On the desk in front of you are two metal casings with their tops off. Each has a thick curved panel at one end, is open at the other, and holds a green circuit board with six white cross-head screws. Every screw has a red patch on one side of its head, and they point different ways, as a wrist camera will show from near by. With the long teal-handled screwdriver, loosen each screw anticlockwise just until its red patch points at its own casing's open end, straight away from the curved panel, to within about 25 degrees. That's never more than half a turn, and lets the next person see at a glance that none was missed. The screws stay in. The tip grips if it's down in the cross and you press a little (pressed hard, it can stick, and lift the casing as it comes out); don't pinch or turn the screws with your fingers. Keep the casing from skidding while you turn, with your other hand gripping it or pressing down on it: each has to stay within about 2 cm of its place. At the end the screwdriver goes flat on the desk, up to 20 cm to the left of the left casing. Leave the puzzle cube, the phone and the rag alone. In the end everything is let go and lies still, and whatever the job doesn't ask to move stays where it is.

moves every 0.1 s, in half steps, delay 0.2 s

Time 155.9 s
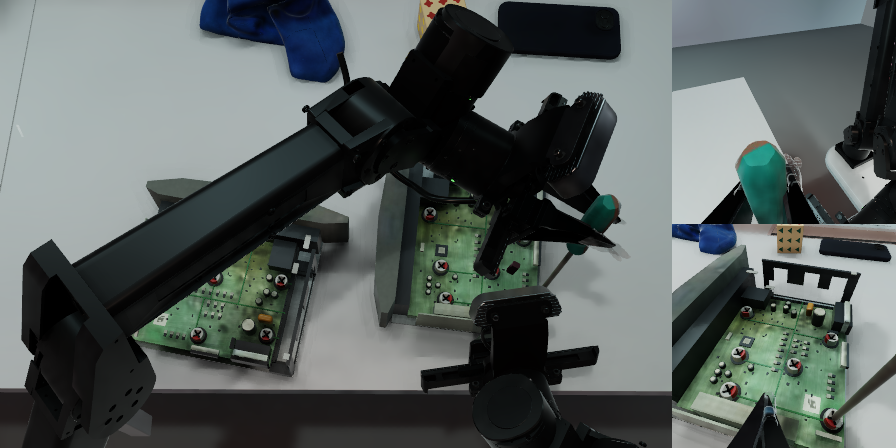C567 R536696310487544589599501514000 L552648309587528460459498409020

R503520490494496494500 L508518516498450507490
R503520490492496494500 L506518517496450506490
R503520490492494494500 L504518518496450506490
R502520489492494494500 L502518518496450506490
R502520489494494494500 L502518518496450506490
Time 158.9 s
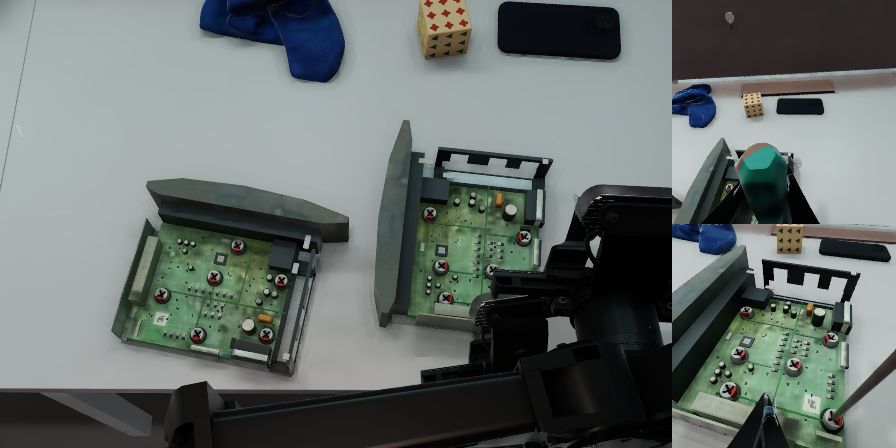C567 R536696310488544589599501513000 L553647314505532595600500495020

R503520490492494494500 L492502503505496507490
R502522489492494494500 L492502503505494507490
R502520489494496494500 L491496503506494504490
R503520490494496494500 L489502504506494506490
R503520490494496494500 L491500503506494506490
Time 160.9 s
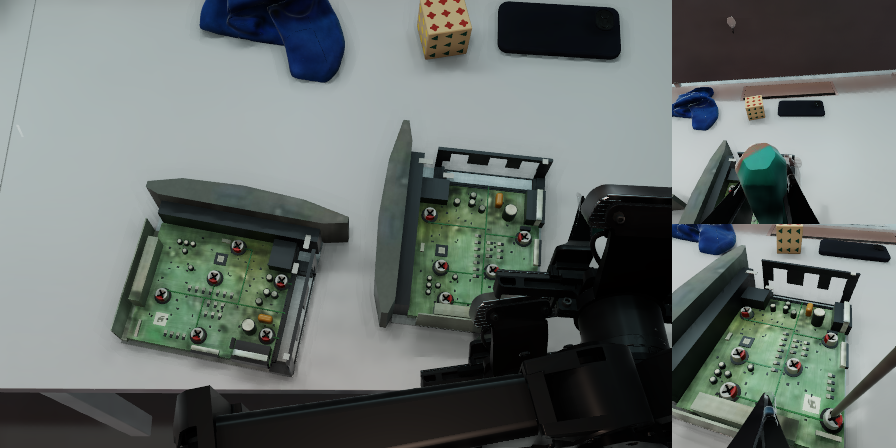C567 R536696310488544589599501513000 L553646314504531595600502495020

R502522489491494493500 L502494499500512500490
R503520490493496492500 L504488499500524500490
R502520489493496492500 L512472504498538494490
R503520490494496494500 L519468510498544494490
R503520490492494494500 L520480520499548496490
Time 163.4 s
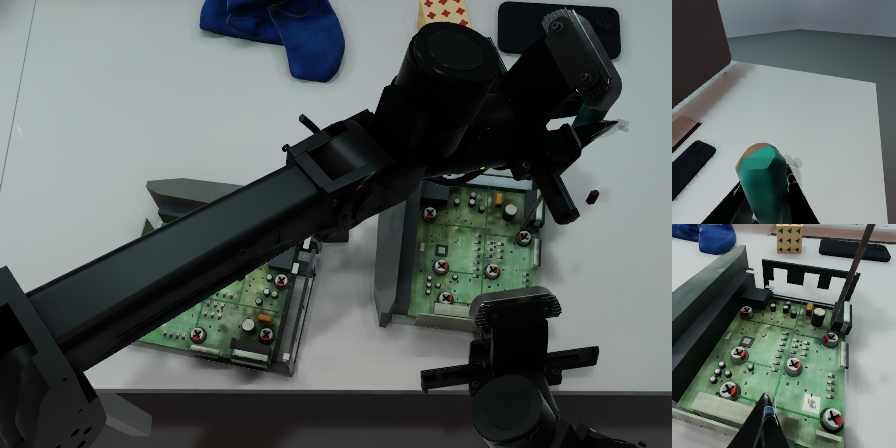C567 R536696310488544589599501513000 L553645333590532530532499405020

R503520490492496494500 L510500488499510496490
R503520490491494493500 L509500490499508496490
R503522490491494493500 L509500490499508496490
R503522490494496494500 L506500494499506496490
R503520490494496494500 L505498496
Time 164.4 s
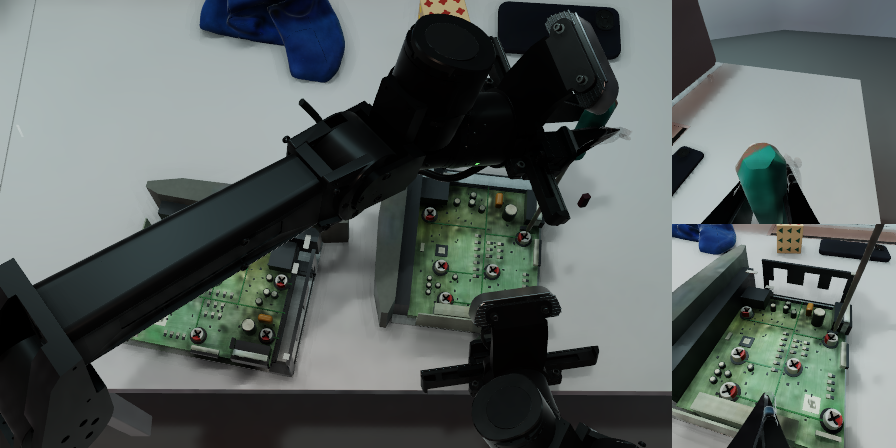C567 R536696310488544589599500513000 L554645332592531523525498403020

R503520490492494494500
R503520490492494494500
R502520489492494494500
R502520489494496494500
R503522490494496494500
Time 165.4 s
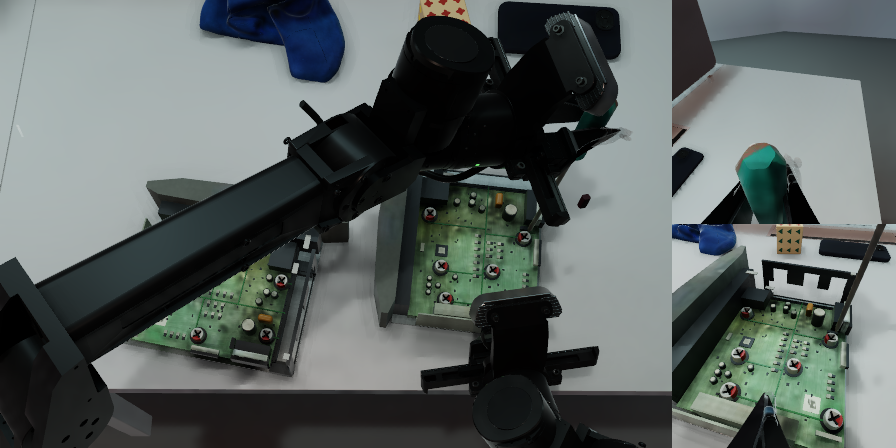C567 R536696310487544589599501513000 L554646332592531523525499403020

R503520490494496494500 L498530501
R503520490494496494500 L496526501497482503490
R502520489492494494500 L493518505498466505490
R503520490492494494500 L494518506496456508490
R503522490491494493500 L492520507496456506490
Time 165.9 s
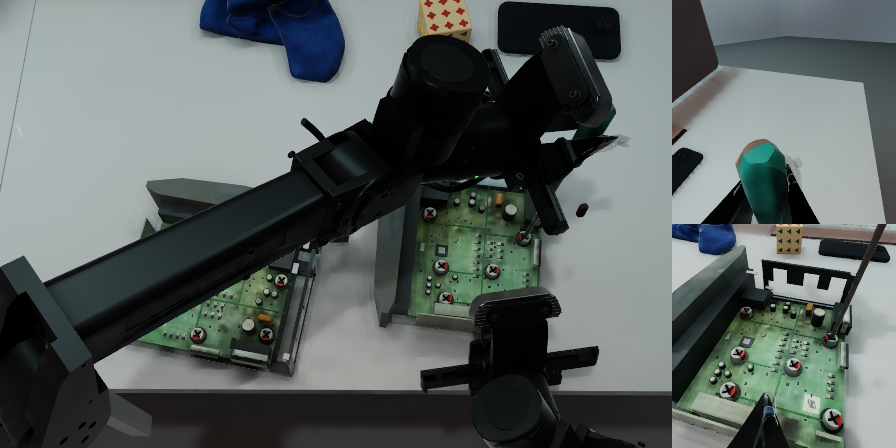C567 R536696310488544589599501513000 L555648331591528531533500405020

R502520489492496494500 L488520508495454504490
R502520489492496494500 L487520507493454505490
R503522490494496494500 L489518504493454505490
R503522490494496494500 L489520504493454505490
R503520490494494494500 L491520503493456505490
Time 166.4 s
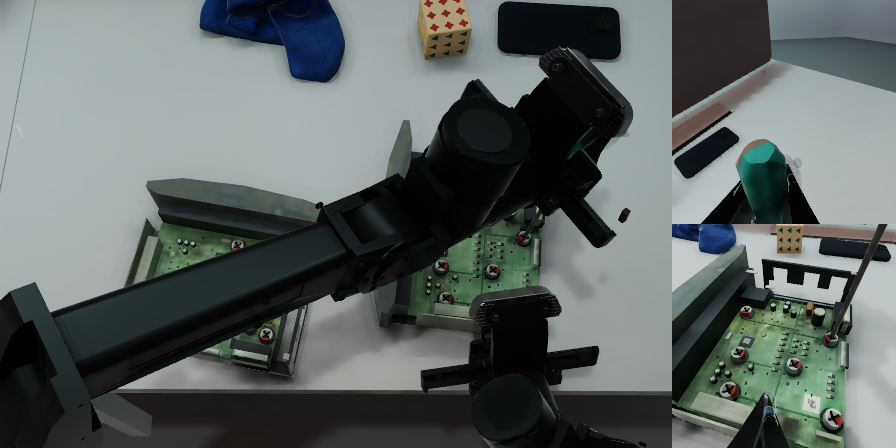C567 R536696310488544589599501513000 L555648333577529558560500420020

R502520489491494493500 L490520501493456505490
R502520489491494493500 L489520500493456505490
R502522489491494493500 L491520499495456504490
R503520490494496494500 L490520497495456504490
R503520490494496494500 L490518497495456504490
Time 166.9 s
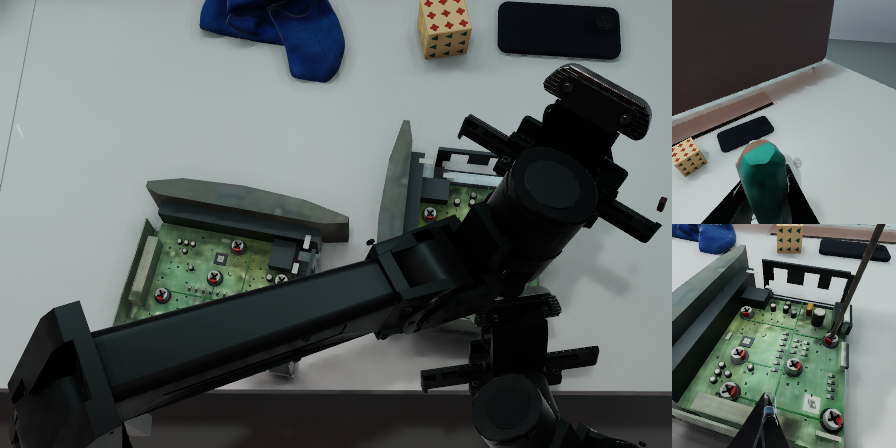C567 R536696310488544589599501513000 L555648334549529582586501448020

R503520490494496494500 L490518497494458502490
R503520490492494494500 L490518495494458502490
R503520490492494494500 L489518493494458502490
R500522489492494494500 L491518493494458502490
R502520489494496494500 L494508489494474502490
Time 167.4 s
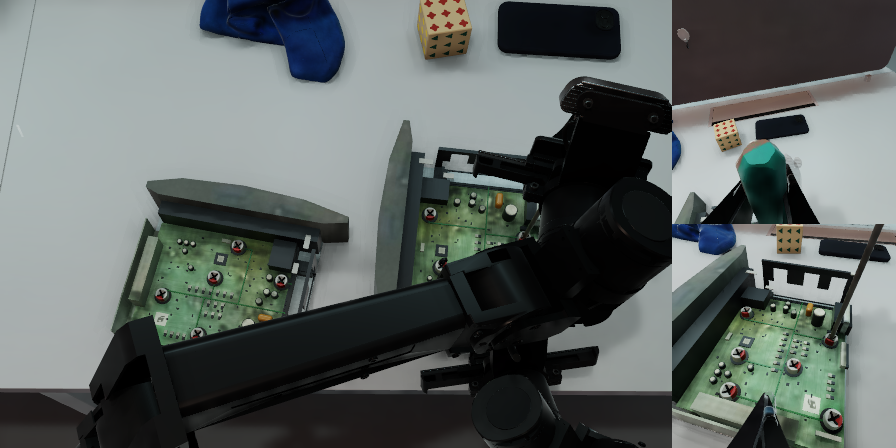C567 R536696310488544589599501513000 L554648335521529593597501478020

R503520490494496494500 L496496489496490501490
R503520490494496494500 L499488492
R503520490492494494500 L500482494
R503520490492494494500 L498492494
R502522489491494493500 L492504496498498507490
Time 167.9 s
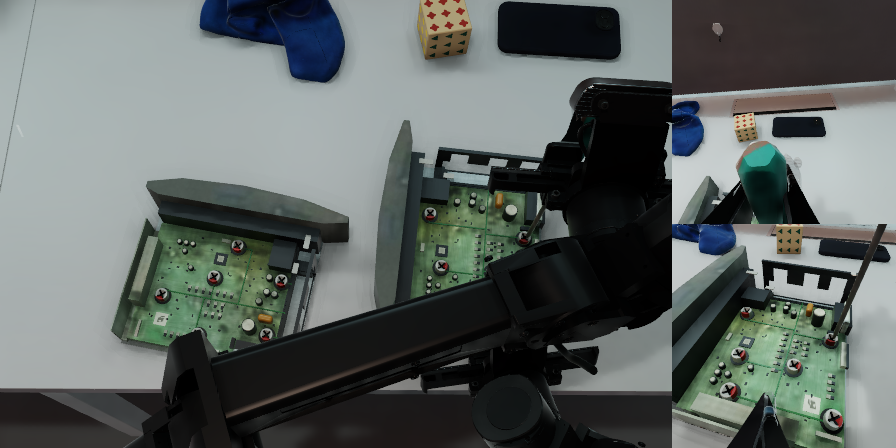C567 R536696310488544589599501513000 L555645335509530595600499491020

R502520489493496492500 L493508498498498507490
R503522490493496492500 L493506498500498506490
R503520490494496494500 L493504498
R503520490492494494500 L491502499
R502520489492494494500 L491494499
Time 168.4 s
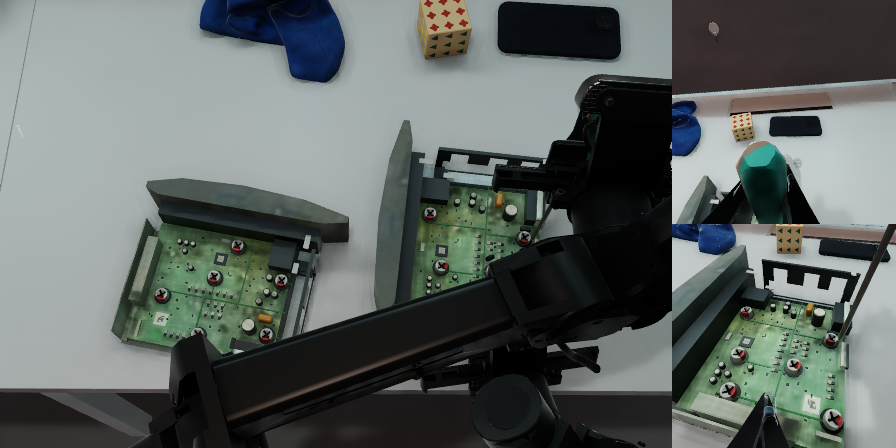C567 R536696310488544589599500513000 L555646334509532594600500491020

R502520489492494494500 L491494499
R502520489494496494500 L494494500
R502522489493496492500 L496494499
R503520490494496494500
R503520490492494494500
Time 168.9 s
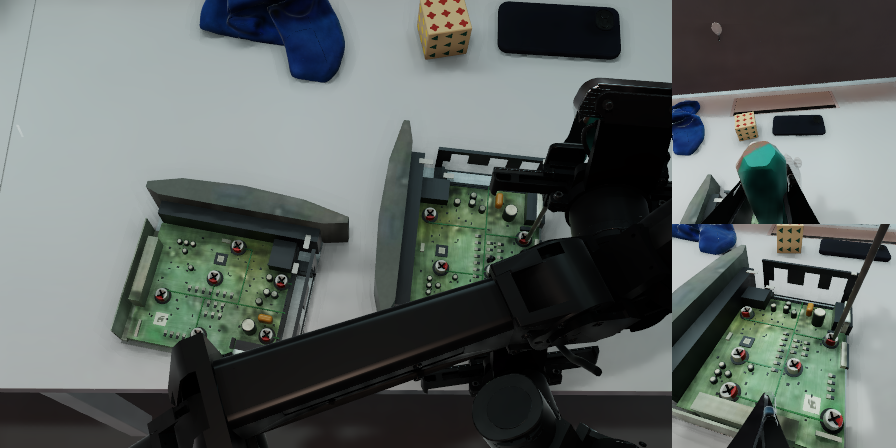C567 R536696310488544589599500513000 L554646334507531595600502492020

R503520490492494494500
R502520489492494494500
R502520489494496494500
R503522490494496494500
R503520490494496494500 L502496499500516500490
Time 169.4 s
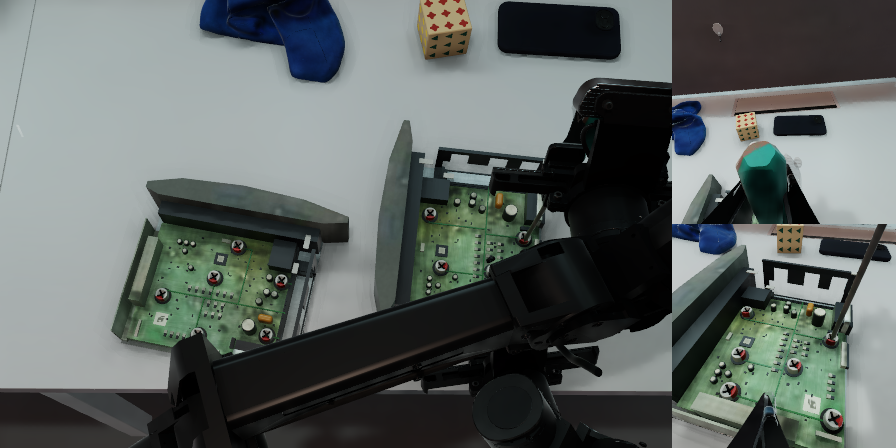C567 R536696310488544589599501514000 L554646334507531595600502492020

R503520490492494494500 L506496498500532500490
R503520490491494493500 L515484501502544493490
R502522489491494493500 L520482501502546493490
R503522490493496492500 L520490497502548495490
R503520490494496494500 L519496495503548497490
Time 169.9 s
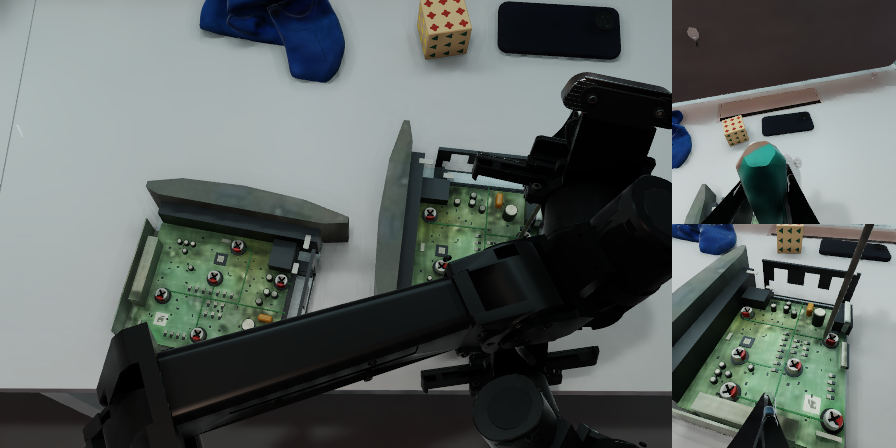C567 R536696310487544589599501514000 L553645333524532592597502474020

R503520490494496494500 L518496496503548497490
R503520490492494494500 L517494494503548497490
R503520490492494494500 L515496495503550497490
R502520489492494494500 L515496495502550495490
R502520489493496492500 L515496495502550495490
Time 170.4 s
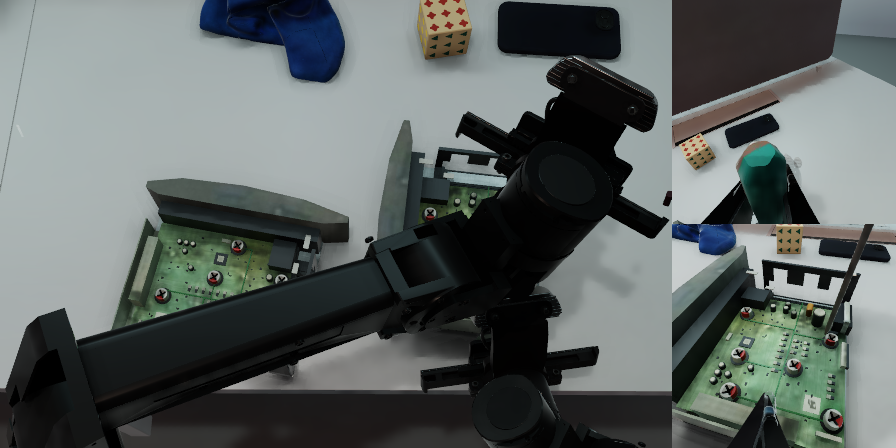C567 R536696310488544589599501513000 L553645333554532578582501443020

R502520489493496492500 L516496492502550495490
R503520490493496492500 L516496490501550497490
R503522490492494494500 L514496491501550497490
R503520490492494494500 L513498489501552497490
R500520489492494494500 L512498487501552497490
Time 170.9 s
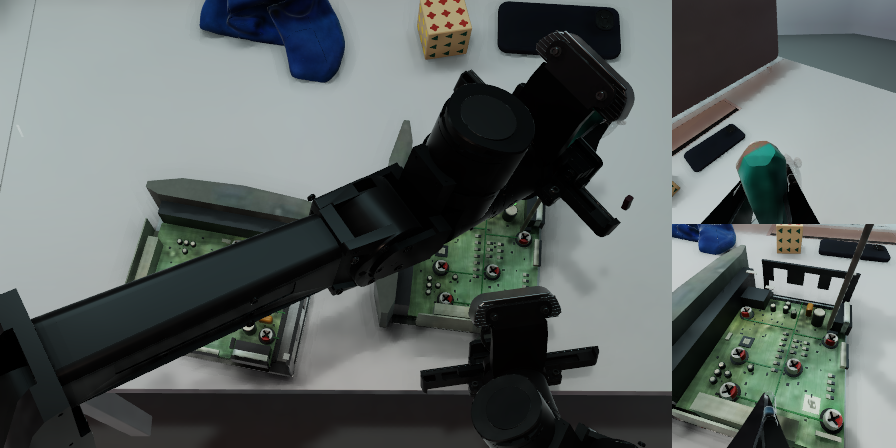C567 R536696310488544589599500513000 L553644333580531552555499416020

R502522489494496494500 L512506487499552498490
R503520490494496494500 L512514485500552500490
R503520490494496494500 L511516483500552500490
R502520489492494494500 L508514482500552500490
R503520490492494494500 L506514481498552501490
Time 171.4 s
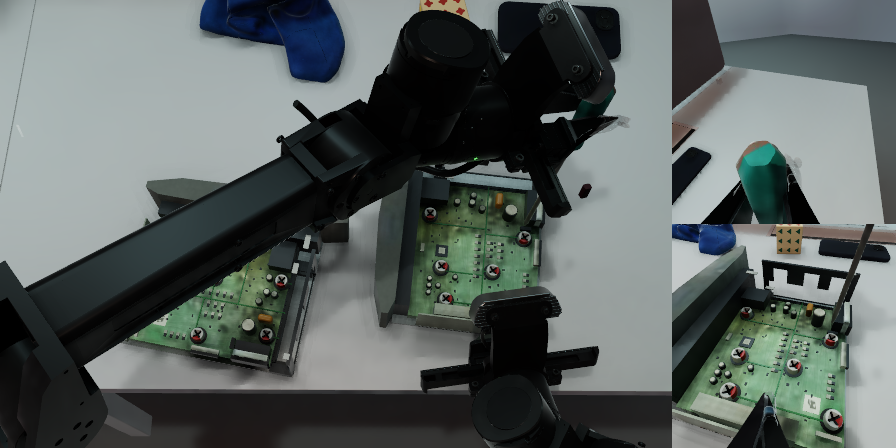C567 R536696310488544589599501513000 L554643333593530524525499403020

R502522489491494493500 L504514482497552499490
R502520489493496492500 L502514482497536499490
R503520490493496492500 L500514483497520499490
R503520490492494494500 L503506486497510499490
R503520490492494494500 L505504490499508498490
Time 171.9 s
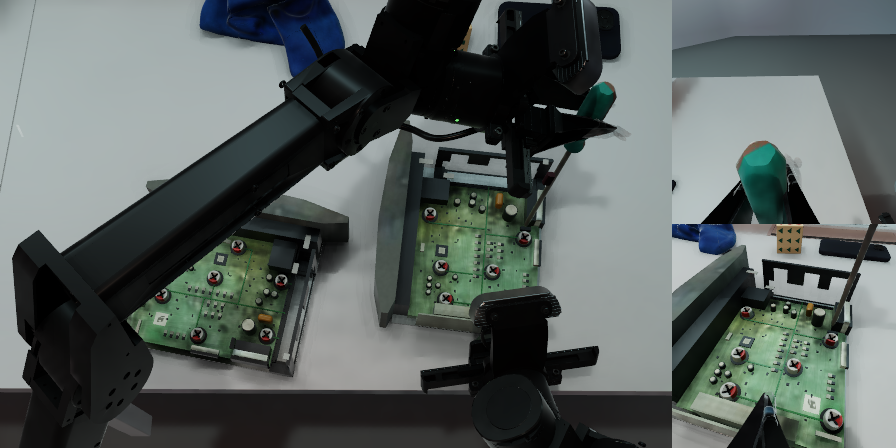C567 R536696310488544589599500513000 L553645332595530496496498400020

R503520490492496494500 L503504490499508498490
R503520490494496494500 L504506492497508499490
R503520490493496492500 L502506495497506499490
R503520490494496494500 L501504497
R503520490494496494500
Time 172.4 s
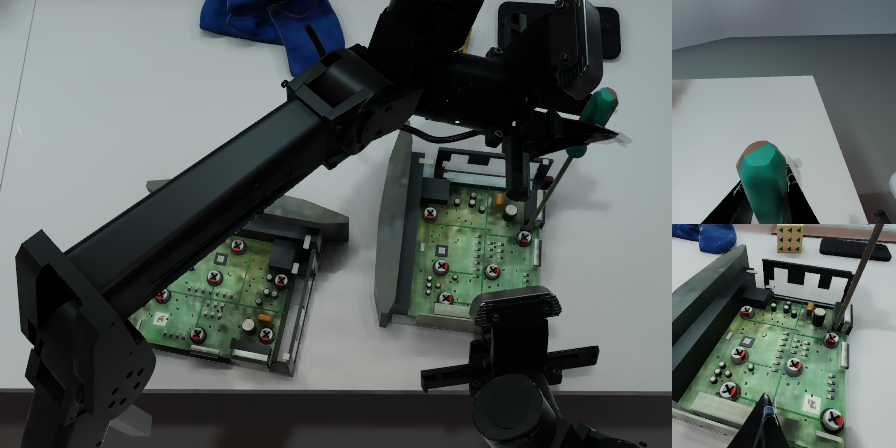C567 R536696310488544589599501514000 L554645331595529493493498400020

R503520490494496494500
R503520490494494494500
R503520490492494494500
R502520489492494494500
R502522489491496493500
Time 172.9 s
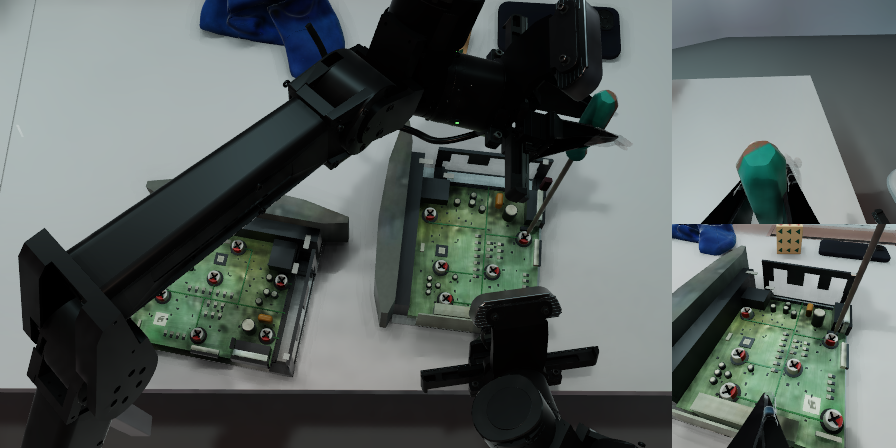C567 R536696310488544589599501513000 L554645331595529492492497400020

R502520489493496492500
R503520490494496494500
R503520490492494494500
R502520489492494494500
R502520489492494494500
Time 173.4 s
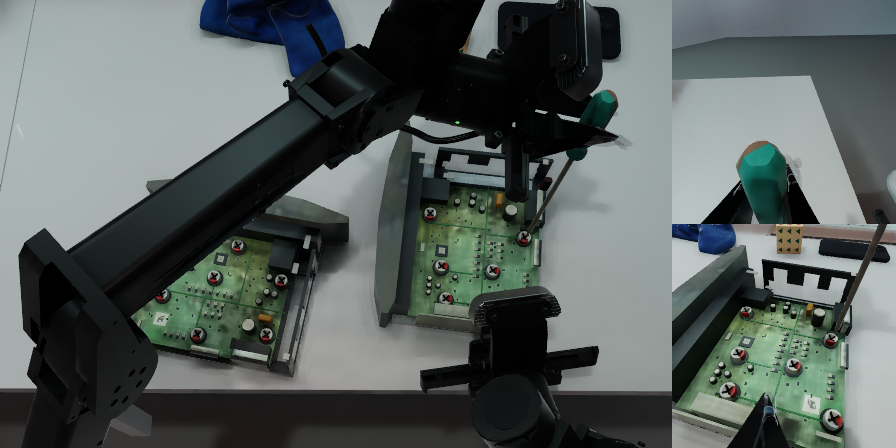C567 R536696310488544589599500513000 L554645331595529492492497400020

R503522490494496494500
R503522490494496494500
R503520490494496494500 L498506501
R502520489492494494500 L498510501
R502520489491494493500 L498516501
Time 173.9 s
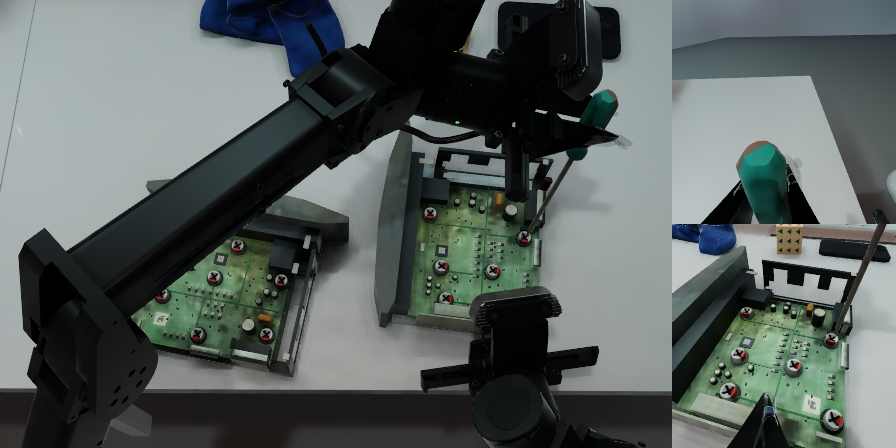C567 R536696310488544589599501513000 L554645331595529492492497400020

R502522489491494493500 L498516501
R502522489493496492500 L498518501
R502520489494496494500 L498520501
R503520490492496494500 L499518504501482502490
R503522490492494494500 L500518506499464504490
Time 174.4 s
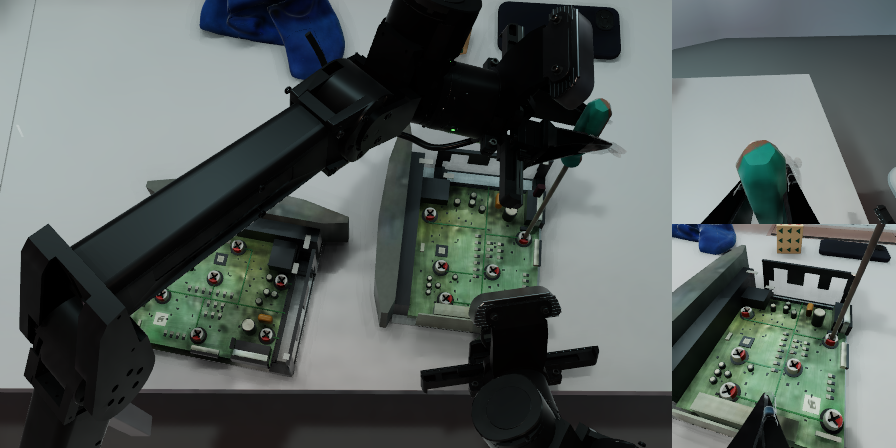C567 R536696310488544589599500513000 L554648331596528491491497400020

R502520489492494494500 L501518510498452505490
R500520489492494494500 L500518513496450506490
R503522490492496494500 L498516513496450506490
R503522490492496494500 L498516513496450506490
R503520490494496494500 L496518512496450506490
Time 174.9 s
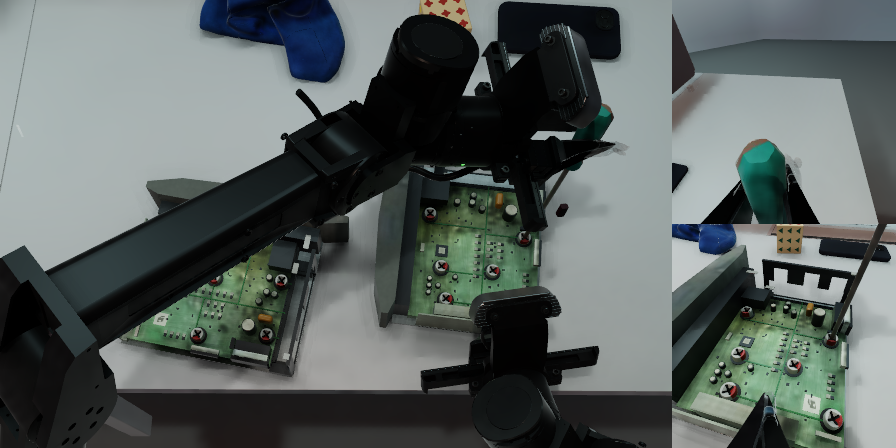C567 R536696310488544589599501513000 L554648330595527516516500401020

R503520490494496494500 L493518511495450504490
R503520490492494494500 L493518509495450504490
R503520490492494494500 L493518509495450504490
R500520489492494494500 L490518508493452505490
R502520489494496494500 L490516508492452503490
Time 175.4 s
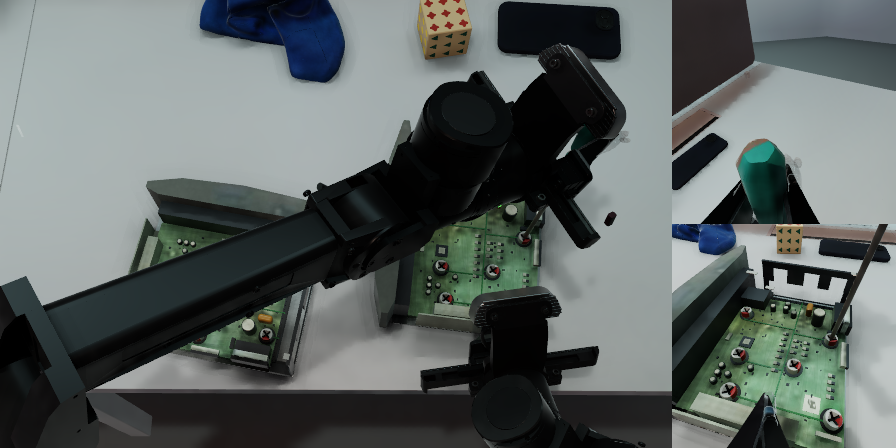C567 R536696310488544589599501513000 L555648332583528549551501414020

R502522489493496492500 L489518506492452503490
R503520490494496494500 L489518504495452504490
R503520490492494494500 L491518503495452504490
R503520490492494494500 L490518501494454502490
R500520489492494494500 L487516500494454502490
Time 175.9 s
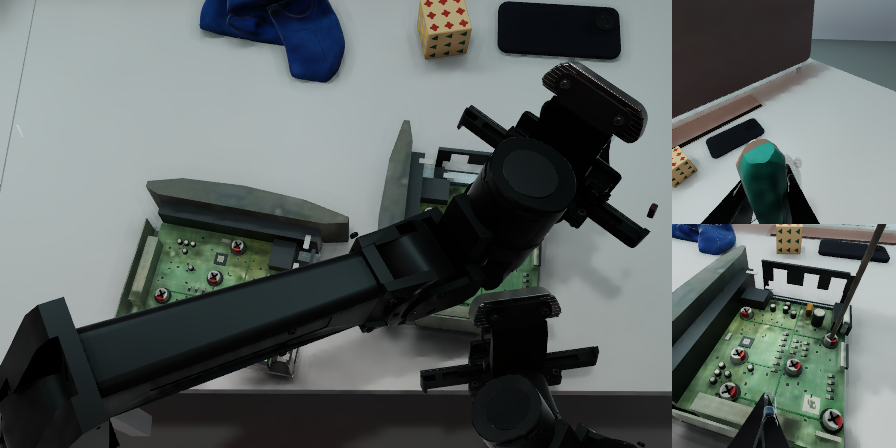C567 R536696310488544589599500513000 L555648333560529575578501438020

R502520489492496494500 L489516500494454502490
R503520490491496493500 L489516498494454502490
R503520490493496492500 L490516495494454502490
R502522489494496494500 L489516493494454502490
R503520490494496496500 L490516491496456501490
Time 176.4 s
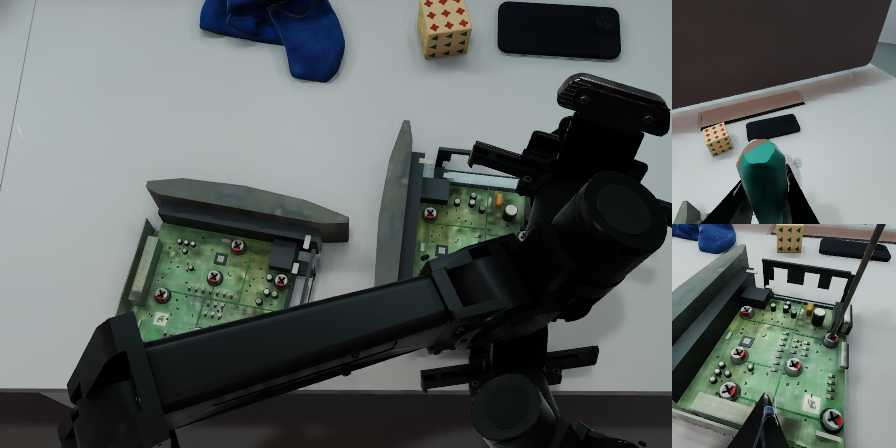C567 R536696310488544589599500513000 L554648335529529591595501469020

R503520490492494494500 L492506488496472501490
R503520490492494494500 L494494489496488501490
R502522489492494494500 L497486492
R502520489494496494500 L498480494
R502520489494496494500 L498488494
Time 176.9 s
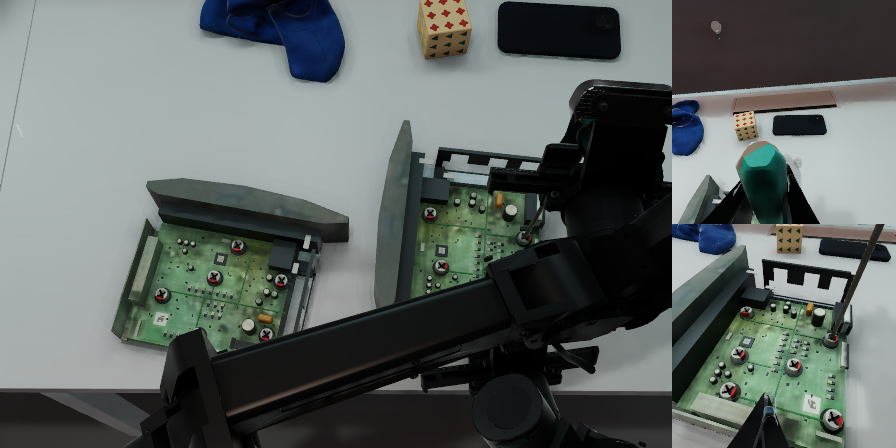C567 R536696310488544589599501513000 L554648335508531595600501491020

R503520490494494494500 L494498496
R503520490491494493500 L493502498
R502520489491494493500 L493500498
R502522489491496493500 L493500498
R503522490494496494500 L493500498
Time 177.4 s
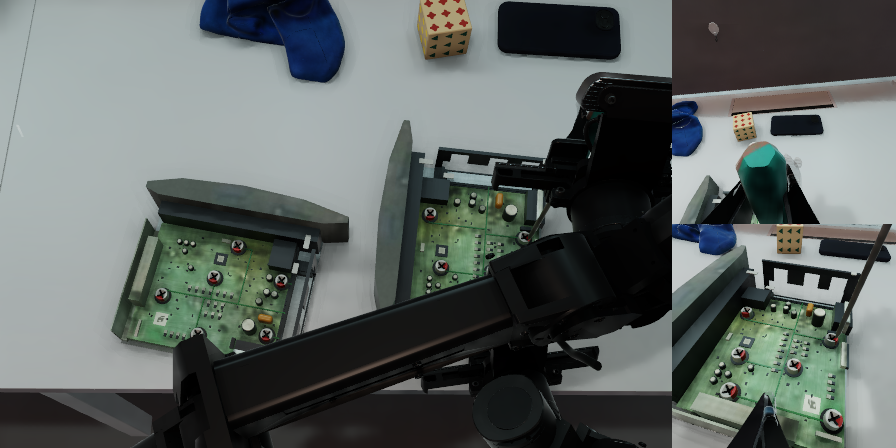C567 R536696310488544589599501514000 L555645335509532594600501490020

R503520490494496494500 L494498500
R503520490492494494500 L494496500
R503520490492494494500 L496498499
R502522489492494494500 L498498501
R502520489494496494500
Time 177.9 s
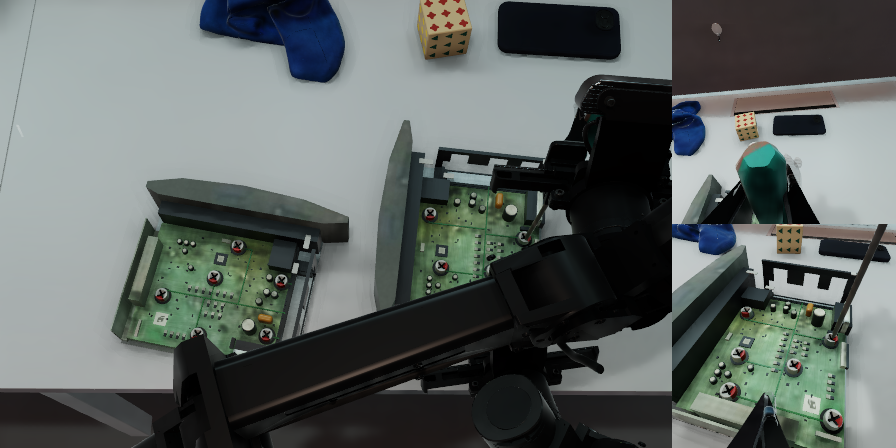C567 R536696310488544589599501513000 L554646334507532595600502492020

R502520489494496494500
R503520490494496494500
R503522490491494493500
R503520490492494494500
R502522489492494494500 L502496499502516499490
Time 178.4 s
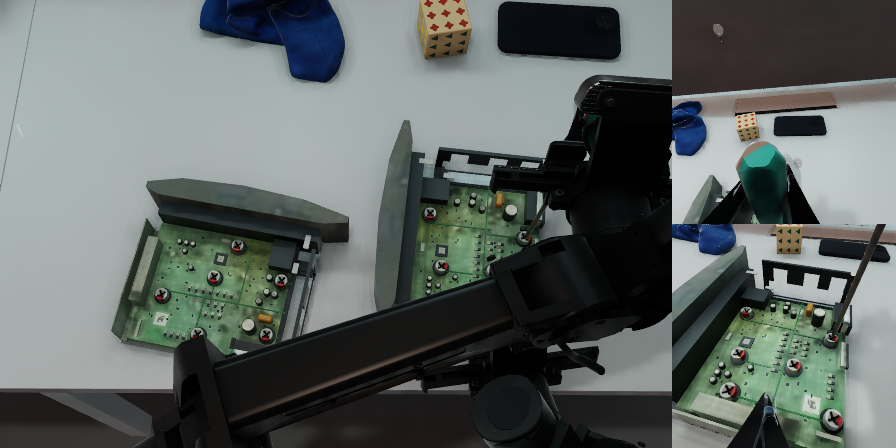C567 R536696310488544589599501513000 L554645334507531595600502492020

R502520489492496494500 L506488498502532499490
R503520490493496492500 L504464501502542493490
R503520490493496492500 L501448502503544490490
R503520490494496494500 L491464503504544492490
R503520490494496494500 L484482504504546494490
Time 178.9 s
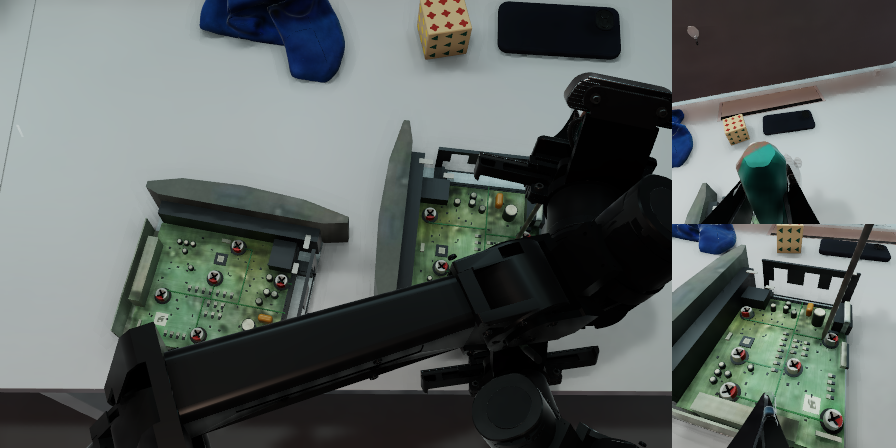C567 R536696310488544589599501513000 L553645334523533592597503475020

R502520489492494494500 L473486508504548494490
R503520490492494494500 L467480510504548492490
R502520489492494494500 L462476512504546492490
R502520489494496494500 L460480508504548494490
R503520490494496494500 L462484507504548494490
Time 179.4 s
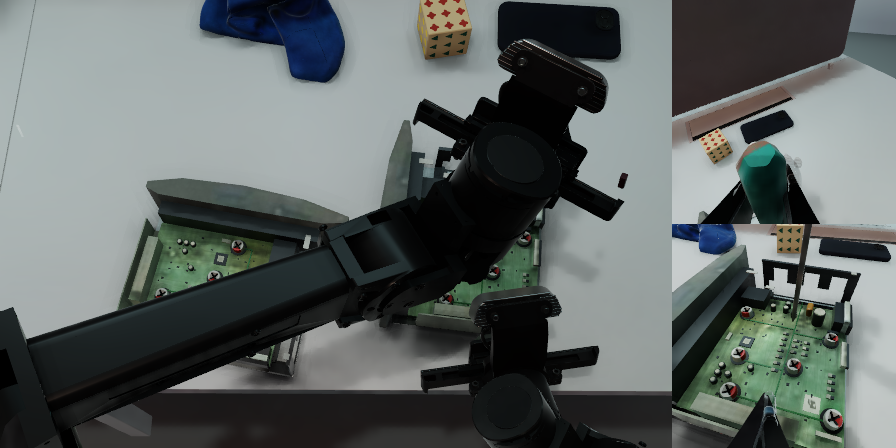C567 R536696310488544589599501513000 L543644336552533579584501445020

R503520490494496494500 L465484504504548494490
R503520490492494494500 L482482498502534495490
R503520490492494494500 L487482494502534495490
R502522489492494494500 L487488492502536495490
R502520489493496492500 L483488493503534497490
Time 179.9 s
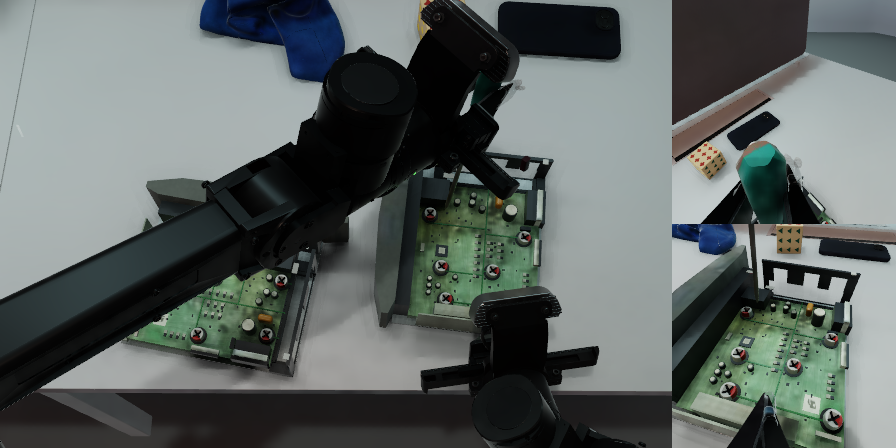C567 R536696310488544589599501513000 L533643340572532562565499424020

R503520490494496494500 L485492495503536497490
R503520490494496494500 L493494487503540497490
R503520490492494494500 L498492488502534495490
R503520490492494494500 L503500486501536497490
R502522489492494494500 L507508485501542497490
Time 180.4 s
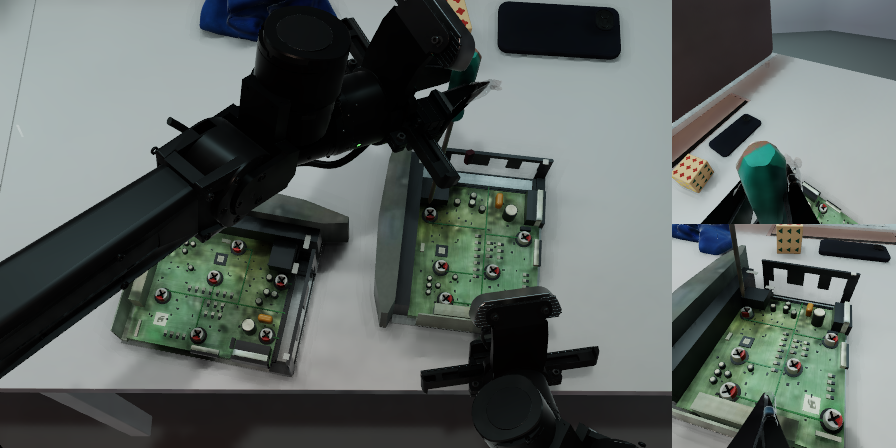C567 R536696310488544589599501513000 L527643341584531544546498411020

R502520489493496492500 L505506485501534497490
R503520490493496492500 L505502483501536497490
R503520490493496492500 L508498480502542495490
R503520490494494494500 L504498482501532496490
R503520490494496494500 L503500484501518497490
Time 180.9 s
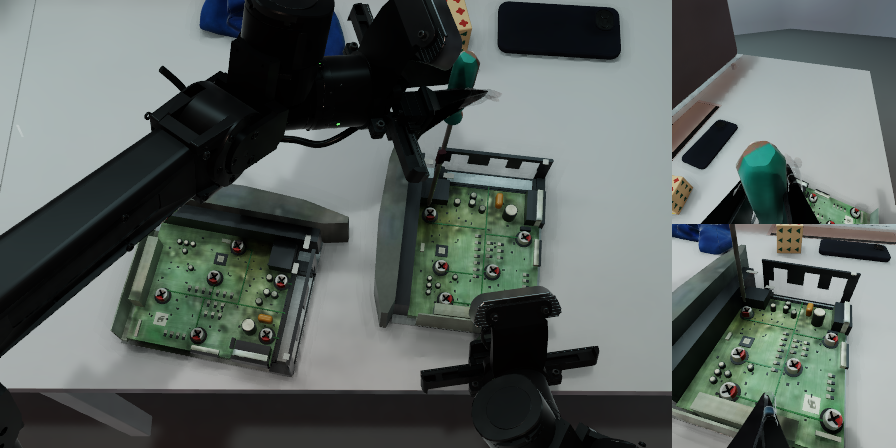C567 R536696310488544589599500513000 L528645341592531522524498403020

R503520490492496494500 L503492486501510497490
R503520490492496494500 L504490488502510495490
R502520489492494494500 L504492488501508496490
R502520489492494494500 L504492488501508496490
R503522490494496494500 L502494493501506497490
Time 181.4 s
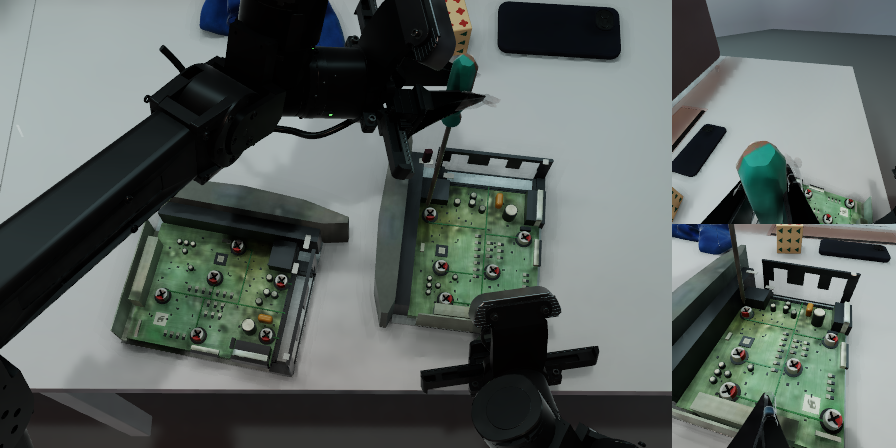C567 R536696310488544589599500514000 L527645340594531515516497401020

R503522490494496494500 L502494495
R503520490492496494500 L502496499
R503520490492494494500
R502522489491494493500
R502520489492496494500
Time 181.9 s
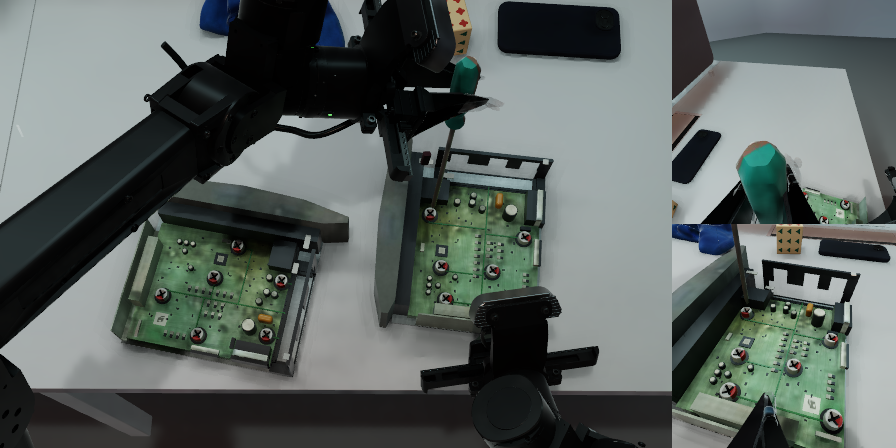C567 R536696310488544589599501513000 L528645339595530512514498401020

R503522490493496492500
R503520490494496494500
R503518490494494494500
R502520489492494494500
R502520489492494494500
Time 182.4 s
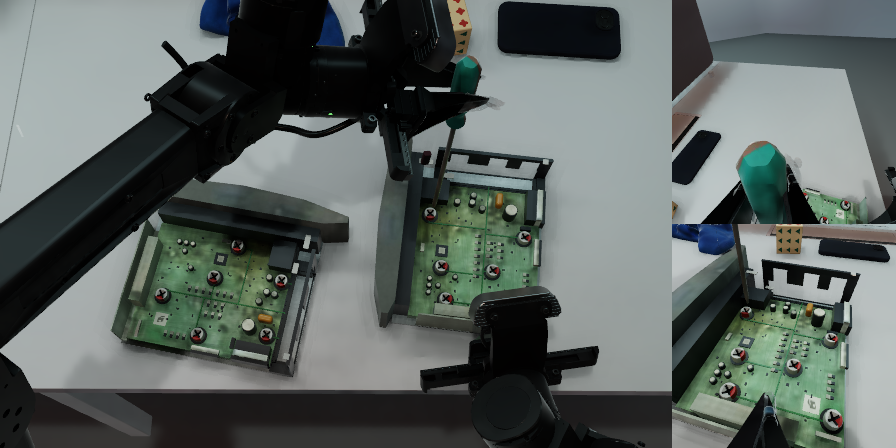C567 R536696310488544589599501513000 L528645339595530512513498401020

R502520489492496494500
R503522490493496492500
R503522490494496494500
R503520490494496494500
R502520489492494494500
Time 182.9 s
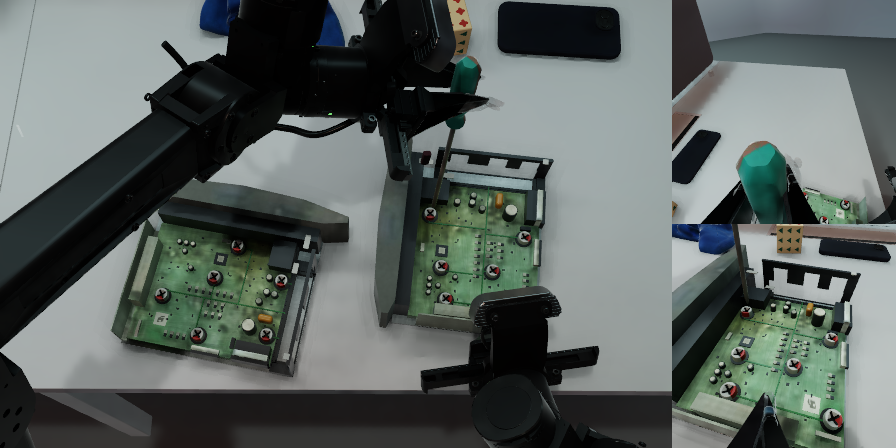C567 R536696310488544589599500513000 L528645339595530512514498401020

R502520489492494494500
R503522490491494493500 L497502499
R503522490491494493500 L495500498
R502520489492494494500 L497506497
R500520489492494494500 L499508496
